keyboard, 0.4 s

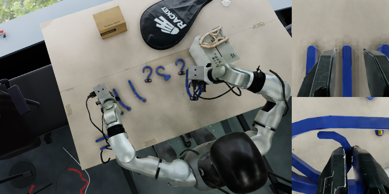R 199 787 208, -42 91 2, 4 0 100, 7. L -181 895 175, -30 79 54, 87 0 49, 24. Camera 942, 0 98 18, 100 0 0

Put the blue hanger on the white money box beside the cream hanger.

R> d31 r22 w25 e16 x7 L> r1 w1
